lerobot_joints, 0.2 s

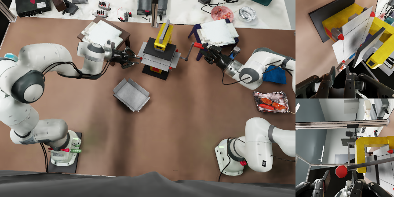R joints -94 44 109 -148 125 150 -85, 512 -278 370, 59 80 1, -2 2 -100, 49. L joints 10 12 -42 -128 -94 142 -1, 488 98 246, 13 -88 -45, 72 -23 65, 26. Camera -145 14 1286, 35 0 -94, 5 -100 2
{"right_j1.pos": -94.2, "right_j2.pos": 43.8, "right_j3.pos": 108.7, "right_j4.pos": -147.6, "right_j5.pos": 125.3, "right_j6.pos": 150.3, "right_j7.pos": -84.9, "right_grip.pos": 56, "left_j1.pos": 9.7, "left_j2.pos": 12.0, "left_j3.pos": -41.9, "left_j4.pos": -128.5, "left_j5.pos": -94.0, "left_j6.pos": 141.9, "left_j7.pos": -1.1, "left_grip.pos": 30}

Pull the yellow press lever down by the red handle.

{"right_j1.pos": -89.2, "right_j2.pos": 37.8, "right_j3.pos": 106.7, "right_j4.pos": -144.5, "right_j5.pos": 131.6, "right_j6.pos": 147.1, "right_j7.pos": -88.2, "right_grip.pos": 55, "left_j1.pos": 9.7, "left_j2.pos": 12.0, "left_j3.pos": -41.9, "left_j4.pos": -128.5, "left_j5.pos": -94.0, "left_j6.pos": 141.9, "left_j7.pos": -1.0, "left_grip.pos": 30}
